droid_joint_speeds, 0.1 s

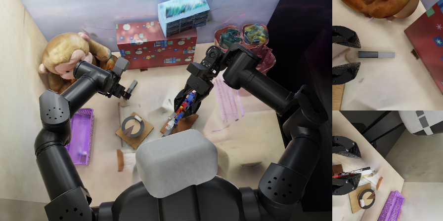R joints -66 -43 68 -91 -31 9 90, 364 -58 278, -53 58 -62, 79 60 -11, 35. L joints -82 27 -106 -58 89 50 -3, 570 182 58, 22 -16 -96, -58 -81 0, 33. Camera 6 15 1266, 35 -2 -93, -10 -99 -2

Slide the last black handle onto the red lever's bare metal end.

[-0.09, 0.11, 0.06, 0.06, 0.23, -0.19, 0.08, 0.63, -0.01, 0.02, 0.01, -0.04, 0.01, 0.00, 0.04, 0.63]
